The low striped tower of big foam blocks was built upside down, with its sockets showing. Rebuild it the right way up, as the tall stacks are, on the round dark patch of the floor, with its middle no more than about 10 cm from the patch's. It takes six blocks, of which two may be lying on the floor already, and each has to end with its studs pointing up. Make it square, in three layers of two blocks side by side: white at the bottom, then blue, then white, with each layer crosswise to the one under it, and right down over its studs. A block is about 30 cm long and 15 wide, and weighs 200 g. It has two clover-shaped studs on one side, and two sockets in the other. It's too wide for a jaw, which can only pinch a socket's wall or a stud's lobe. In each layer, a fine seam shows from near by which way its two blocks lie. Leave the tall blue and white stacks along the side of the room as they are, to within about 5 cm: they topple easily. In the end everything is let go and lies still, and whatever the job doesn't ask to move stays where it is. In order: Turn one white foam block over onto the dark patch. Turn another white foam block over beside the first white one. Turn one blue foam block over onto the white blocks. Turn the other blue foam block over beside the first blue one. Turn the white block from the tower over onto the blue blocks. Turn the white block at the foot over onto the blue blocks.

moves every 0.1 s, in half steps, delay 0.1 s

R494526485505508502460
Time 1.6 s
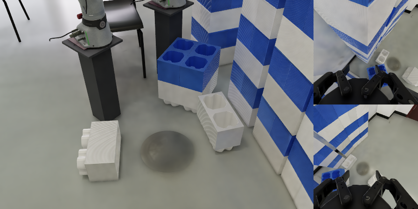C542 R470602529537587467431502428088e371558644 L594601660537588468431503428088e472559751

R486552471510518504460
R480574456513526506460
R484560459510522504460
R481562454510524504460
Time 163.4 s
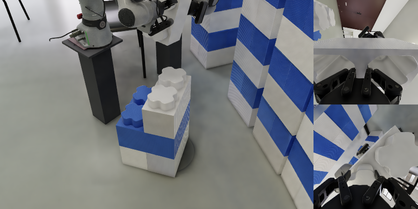C542 R508642581547526585422556527082e428533583 L510660615432468434528405518027e567564663

R506512526494504502500
R506512526493504503500
R505512524493502503500
R503510523492502501500
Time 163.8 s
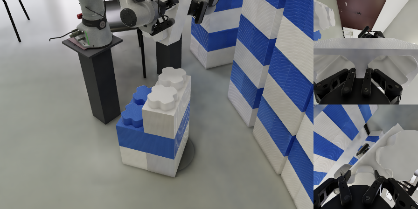C542 R510643584547526584422556527082e428533584 L510660615432468434528405517027e567565663

R501508519494502500500
R496506510494504500500
R493504505494504502500
R493504503494504502460
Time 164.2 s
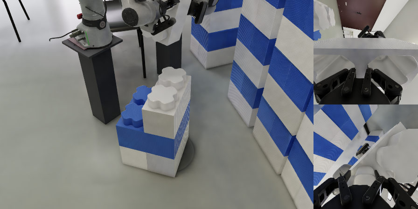C542 R510644585547526585422556526082e429533584 L510660615431468435528405517027e567565663

R493504503494504502460
R493504503494504502460
R493502505494504502460
R495500504494504500460 L492504501
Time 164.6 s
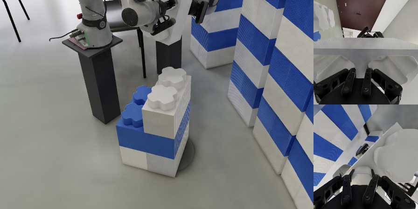C542 R510644585547526584421556526056e428533584 L511660615432467434528406518027e567565663

R495500504494502500460 L492504501
R496498506496502501460 L492504501
R498498505496502501460 L494502500
R500498504 L496502500
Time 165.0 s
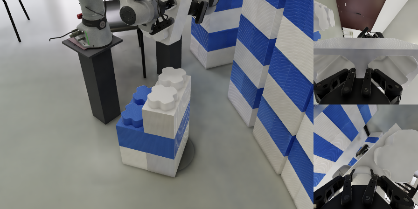C542 R510644585548528583422557526055e426532586 L510660615432467434528406518027e567565663

R500498504 L496502500
R501498504 L496502500
R501498504 L497504499
R502498506 L497502499
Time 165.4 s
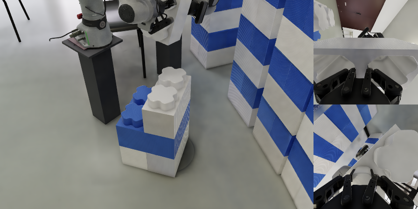C542 R509645585549529582422557526055e425532586 L510660615432468434528406518027e567565663

R501498504 L497502499
R501498504
R501498504
R501498504
R501498504
R503498503
R503498503
R503498503
R503496503
R503496503
R503496503
R503496503
R503496503 L501500497500500500537
R503496503 L501500497500500500537
R503496503 L501500497500500500537
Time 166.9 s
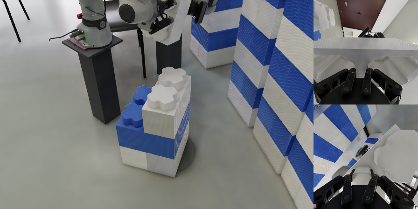C542 R509645586548529583422557525055e425532586 L509660615431468435528405517035e567565663

R501496497 L506500498500498500528
R501496491 L514500499500496500518
R500496489 L514500499500496500508
R500496489 L514500499
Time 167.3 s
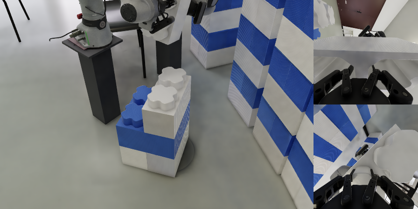C542 R509645587547530583421557525055e425532587 L508660615431468436528406517064e567565663

R501496491 L514500499
R501498493 L510500498
L506498498
L502496499
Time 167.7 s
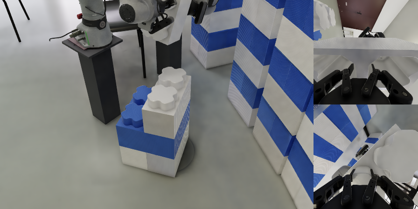C542 R509644586549529582422556526055e425532586 L510661615431468434527405517064e567565663

hold
hold
R499500496 L506500510
R494500491 L513506523
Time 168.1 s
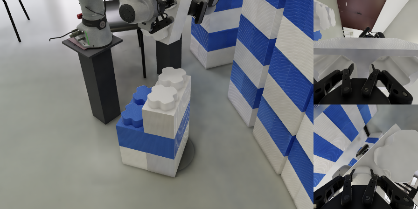C542 R510644585549529583422556526055e425532586 L510661615432468434527405517064e567565663

R491498482 L524514544
R486496475 L531518565
R455500473485494506490 L530520574
R426504471470490512490 L528520575
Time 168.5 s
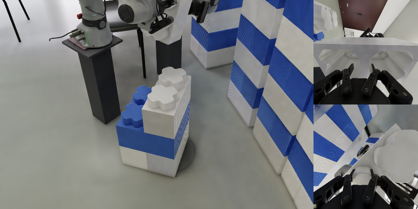C542 R509643583549529582422557526055e423532587 L514663621432470433527405515064e570566664

R428502477470490512490 L517516558
R425504470464494512490 L506512547494502500500
R418512468460494512490 L496510543494502500500
R422520471461496511490 L491506538493504499500
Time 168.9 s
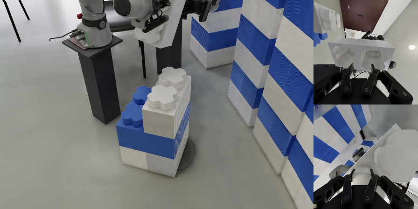C542 R499644578541543580417554514055e416531590 L518665628433470432528405515064e574568666

R421528465459496510490 L488504535493504499500
R422538460457494511490 L487502533493502499500
R427540458459494510490 L487500531493502499500
R429548453458494513490 L486498529494502500500
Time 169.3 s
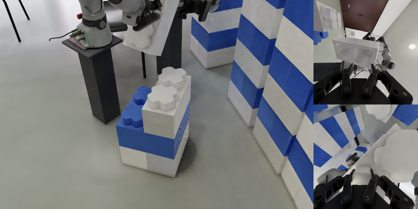C542 R490647572537557574414551504055e409530595 L517666630432470433528405515064e575570666

R432554450456492513490 L484496530494500500500
R437556450458492513490 L481494529494500500500
R442560448455492512490 L481494527494500500500
R445566444455490512490 L478492526493500499500
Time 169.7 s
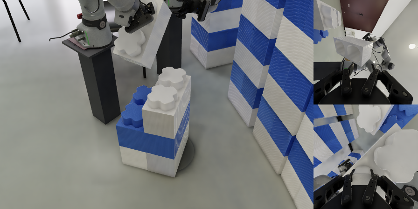C542 R481654565531571564411545493055e405530598 L516666632432470433528405515064e575571666

R451564447457490511490 L479492523493500499500
R455570447455488512490 L479492523493500499500
R458576444453488512490 L478492522493502499500
R464572448457486511490 L478492522
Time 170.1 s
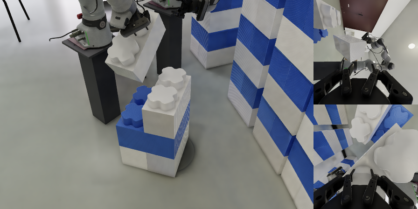C542 R474663557524583550409537483055e405530600 L514666633432469433528405515064e575571666

R471580449456486513490 L478492520
R477586449454484514490 L477492518
R481582454458486515490 L477492518
R490586459457484517490 L479494517
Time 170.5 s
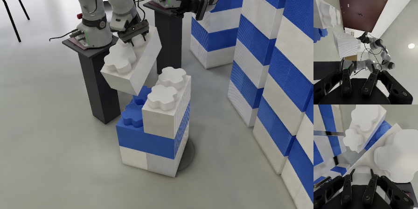C542 R471674550518592534408528473055e409530598 L514665634433469433528405516064e575571666

R500590461455484518490 L478494515
R506582467460484514490 L478494515
R519584477460484514490 L478494515
R525582481462484513490 L478494515
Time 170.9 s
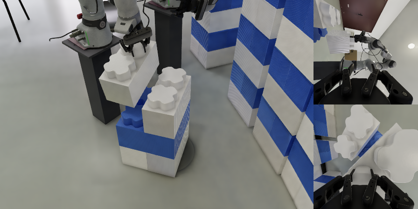C542 R471687545509598515407514466055e420531592 L513665634433469433528405516064e575571666

R528576484462484513490 L477494513
R526560490471484509490 L477494513
R526550494483488505490 L481496512
R526542494489490500490 L486498508
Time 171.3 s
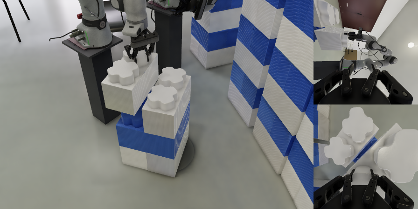C542 R473695543502600502408502462055e430533586 L512664635432468434528405517064e575571666

R528534489492490497490 L493502505
R530530488492490497490 L496502501
R527522491494490496490
R523518493494492496490
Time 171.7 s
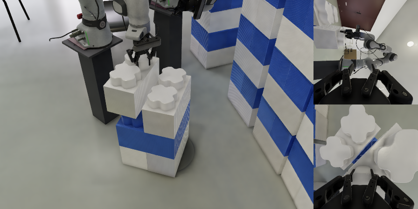C542 R475701543501600500408501461055e437535581 L510664636432467434528406518064e575571666

R523516493496492495490
R523516493496492495490
R522518491496492495490
R520518492496490495490
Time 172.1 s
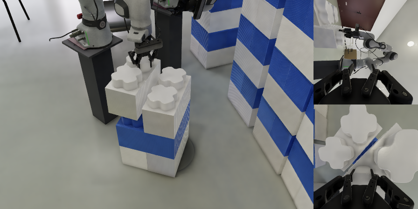C542 R477703542501600500408501462055e440537579 L510664636432468435528406518064e575571666

R517512493496490495490
R513508495496490495490
R512504493494490496490
R512500493494490496490
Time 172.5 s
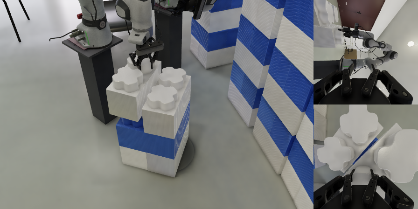C542 R478704542500600501407501462055e442538578 L510664636432468435527406518064e575571666

R511500496494490496490
R510500498497490497490
R504500500497492499490
R503500501499494498490
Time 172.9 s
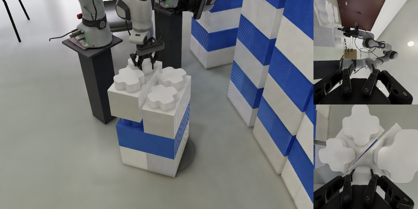C542 R479704541502600499409501459055e443538577 L510664636432468435527406518064e575571666

hold
hold
R496500500
R496498500
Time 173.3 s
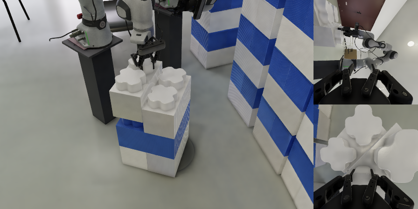C542 R480704542502600498410502457055e443539577 L510664636432468435527406518064e575571666

R496498500
hold
hold
hold
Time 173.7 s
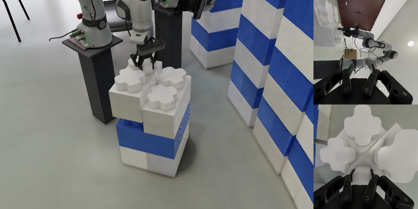C542 R479705541503600499409502458055e443539577 L510664636432468435527406518064e575571666

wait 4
R502500506
R502500510
R502502510
R501502508
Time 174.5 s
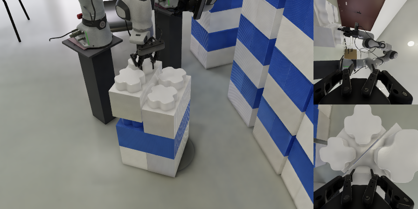C542 R479705542503600499409502458055e443539577 L510664636431468435527406518064e575571666

R501504504
R503506501
R502512499
R501516497
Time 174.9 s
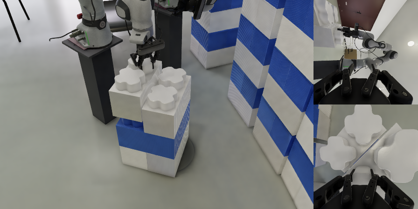C542 R479705542503600499409502458055e443539577 L510664636431468435527405518064e575571666

R501522497
R500528496
R501530497
R503532497
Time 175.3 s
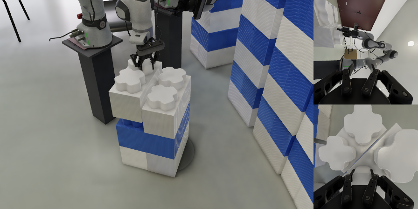C542 R479706543503600498409502458055e444540576 L510664636431468435527405518064e575571666

R505528496
R506528493
R508528493
R508528493
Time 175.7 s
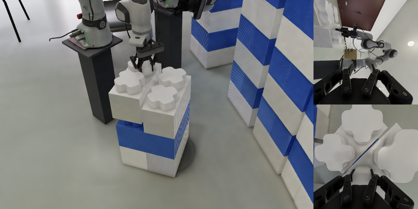C542 R478709543503600498409502458055e446541573 L510664636431468435527406518064e575571666

R506524493
R504520494
R505518496
R503516497
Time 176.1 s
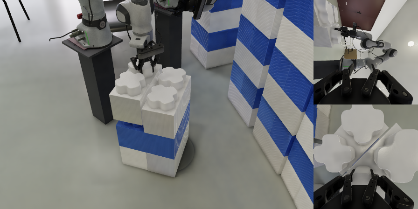C542 R479710543503600498409502458055e447543572 L510664636431468435527406518064e575571666

R503514497
R501514497
R501510497
R500506500
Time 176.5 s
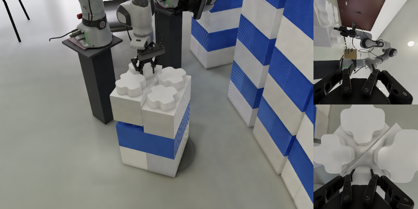C542 R479712542503600498409502458055e449544571 L510664636431468435527406518064e575571666

hold
hold
hold
R498496501
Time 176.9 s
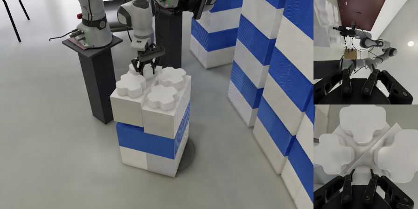C542 R479713542503600499409502458055e449545570 L510664636431468435527406518064e575571666

R498496501
R498496501
R498496501
R498496501
R498496501
R498512501503500501490
R498528501
R498542501
R500556500
R499552498
R501546497
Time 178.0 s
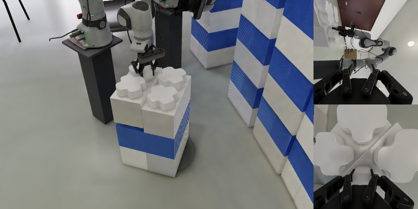C542 R479715542503600499409502458055e451546567 L510664636431468435527406518064e575571666

R502532495501500502527
R502522495500500500527
R502516495500500500527
R503514497500498500520
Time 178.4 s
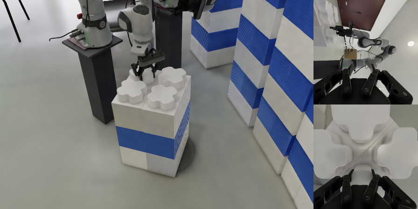C542 R479719542502600500409502458066e453549564 L510664636431468435527406518064e575571666

R506512498500498500511
R507510497
R507510497
R506508498
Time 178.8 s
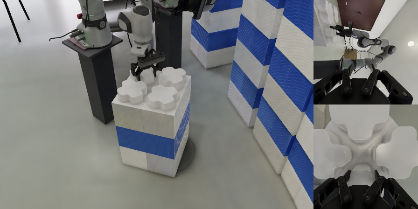C542 R479720542502600500409502458082e454550564 L510664636431468435527406518064e575571666

R504506500
hold
hold
hold
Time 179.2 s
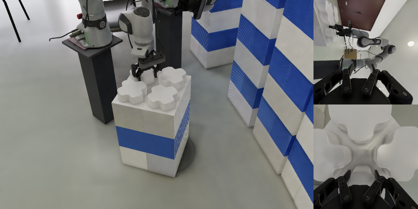C542 R479721542502600500409502458082e454551563 L510664636431468435527406518064e575571666

hold
R501480502
R501464502
R498432501
R494404502
R490376506
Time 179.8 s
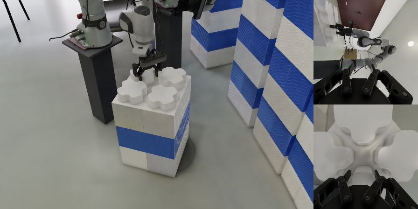C542 R481718541503600499410502457082e453549566 L510664636431468435528406518064e575571666

R484356509
R482360514
R482370520
R479408523
